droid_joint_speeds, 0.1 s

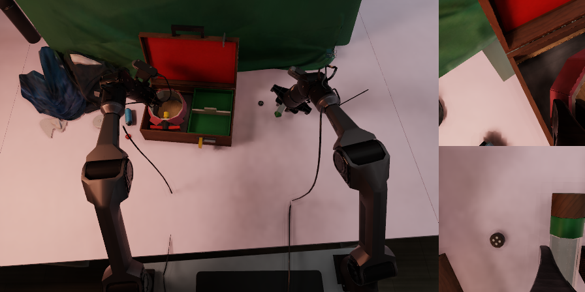R joints 10 135 -113 8 55 40, 532 -184 45, 30 13 -94, -53 -80 -28, 28. L joints 4 137 -125 -14 60 43, 572 263 90, 40 -20 -90, -57 -82 -7, 8. Camera -2 56 903, 42 -1 -91, -7 -100 -2

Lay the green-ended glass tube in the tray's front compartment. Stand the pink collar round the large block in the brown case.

[0.00, 0.00, 0.00, 0.00, 0.00, 0.00, 0.81, 0.01, 0.00, 0.01, -0.02, 0.00, 0.05, 1.00]
